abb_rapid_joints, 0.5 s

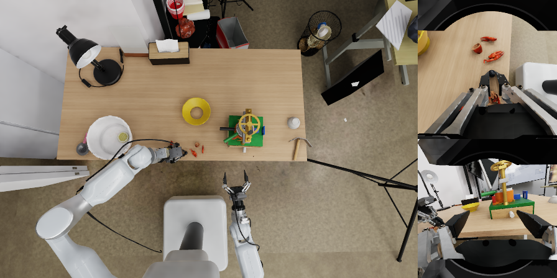R joints -97 65 26 122 27 17 9, 443 -241 92, 99 8 8, 9 -98 -17, 101. L joints -34 -53 88 -83 -67 22 34, 542 17 16, 10 -57 -82, -98 -18 0, 14. Camera 474 -110 1127, 13 0 -99, -2 -100 0
T_ROB_R: MoveAbsJ [-97.0,65.2,26.0,121.9,26.8,16.5,8.6], vmax, fine, tool0;
T_ROB_R: g_MoveTo 101.4;
T_ROB_L: MoveAbsJ [-34.2,-53.3,88.2,-83.3,-66.9,22.2,34.4], vmax, fine, tool0;
T_ROB_L: g_MoveTo 14.2;

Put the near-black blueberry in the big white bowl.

T_ROB_L: MoveAbsJ [-37.8,-52.2,87.4,-84.9,-67.8,24.8,36.5], vmax, fine, tool0;
T_ROB_L: g_MoveTo 5.3;
